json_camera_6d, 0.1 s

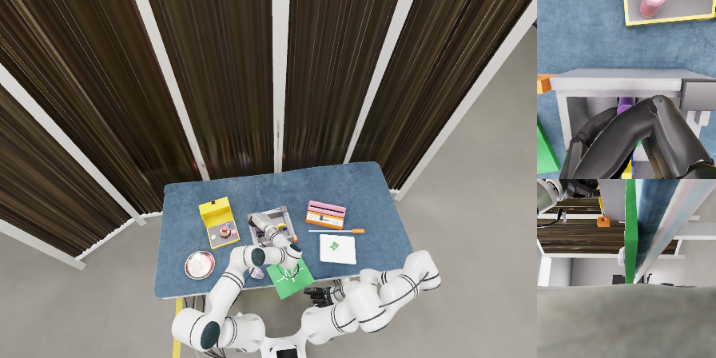R 160 488 1218, -90 -35 25, 3 54 84, 35, tips -19 95 112, -35 124 135, -30 86 77, -42 85 60, -61 80 54. L -46 240 1320, -9 58 81, -25 -80 54, 18, tips 9 94 109, 33 113 139, 31 83 84, 45 84 68, 61 80 58. Camera 1296, -3 -55 -83
{"right": {"position": [0.160, 0.488, 1.218], "rotation": [0.428, -0.765, 0.481, 0.026, 0.542, 0.840], "gripper": 0.035, "thumb": [-0.019, 0.095, 0.112], "index": [-0.035, 0.124, 0.135], "middle": [-0.030, 0.086, 0.077], "ring": [-0.042, 0.085, 0.060], "little": [-0.061, 0.080, 0.054]}, "left": {"position": [-0.046, 0.240, 1.320], "rotation": [-0.964, 0.154, -0.217, -0.250, -0.801, 0.543], "gripper": 0.018, "thumb": [0.009, 0.094, 0.109], "index": [0.033, 0.113, 0.139], "middle": [0.031, 0.083, 0.084], "ring": [0.045, 0.084, 0.068], "little": [0.061, 0.080, 0.058]}}

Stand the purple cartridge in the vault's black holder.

{"right": {"position": [0.158, 0.488, 1.221], "rotation": [0.431, -0.762, 0.484, 0.029, 0.548, 0.836], "gripper": 0.042, "thumb": [-0.018, 0.095, 0.111], "index": [-0.035, 0.123, 0.135], "middle": [-0.030, 0.086, 0.077], "ring": [-0.042, 0.086, 0.060], "little": [-0.061, 0.080, 0.054]}, "left": {"position": [-0.046, 0.239, 1.320], "rotation": [-0.964, 0.155, -0.215, -0.250, -0.802, 0.543], "gripper": 0.000, "thumb": [0.009, 0.094, 0.109], "index": [0.033, 0.113, 0.139], "middle": [0.031, 0.083, 0.084], "ring": [0.045, 0.084, 0.068], "little": [0.061, 0.081, 0.057]}}
